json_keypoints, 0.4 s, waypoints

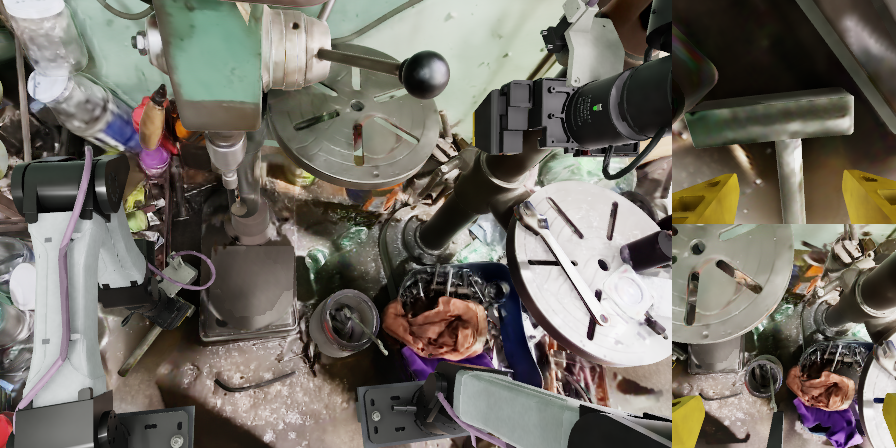R 271 -263 699, 47 -1 -88, 1 -100 2, 94. L 258 219 74, 12 -10 -99, -61 -79 0, 54. Camera 21 39 1013, 41 -21 -89, -10 -98 19
{"right": {"points": [214.5, -261.8, 805.1, 270.4, -205.9, 698.2, 271.1, -320.3, 700.0]}, "left": {"points": [243.3, 231.1, 192.9, 235.5, 190.3, 74.5, 280.5, 248.5, 74.3]}}

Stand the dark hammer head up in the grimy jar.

{"left": {"points": [225.8, 236.1, 171.5, 213.5, 198.5, 52.4, 255.5, 258.9, 51.7]}}
